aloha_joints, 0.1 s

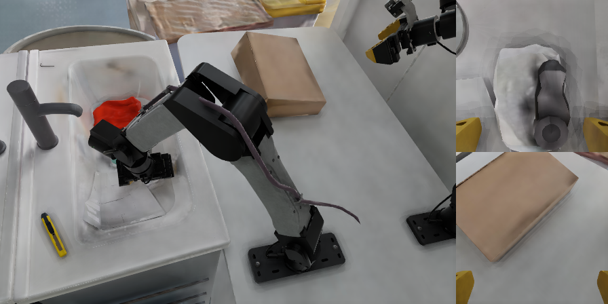R joints -3 92 77 -38 -32 -33, 417 -125 214, 55 51 -66, 67 -74 -2, 94. L joints 50 128 76 -29 19 49, 306 482 -61, 34 -9 -94, -2 -100 9, 78. Camera -169 448 670, 56 -21 -80, -23 -97 9
[0.875, 2.238, 1.320, -0.499, 0.336, 0.853, 0.83, -0.044, 1.601, 1.351, -0.655, -0.552, -0.573, 1.00]

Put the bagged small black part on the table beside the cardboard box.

[0.849, 2.277, 1.345, -0.471, 0.347, 0.825, 0.83, -0.044, 1.601, 1.351, -0.655, -0.552, -0.573, 1.00]
